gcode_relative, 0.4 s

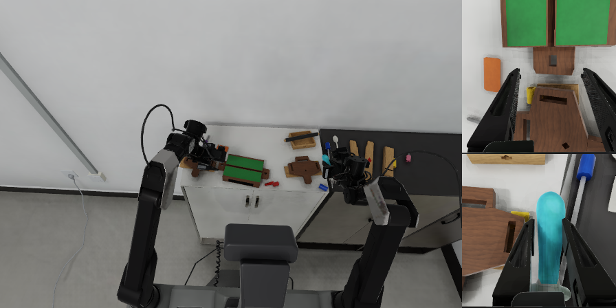R 486 -322 45, 84 18 -51, 20 -98 -1, 26. L 465 119 59, 22 -55 -81, -91 17 -37, 56. Camera -84 50 927, 56 2 -83, 3 -100 0

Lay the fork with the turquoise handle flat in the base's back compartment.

T1 G91 G1 X0.1 Y57.1 Z4.1 A-0.2 B0.0 C10.5 S0.5
T2 G91 G1 X0.0 Y0.0 Z0.0 A0.0 B0.0 C0.0 S56.4
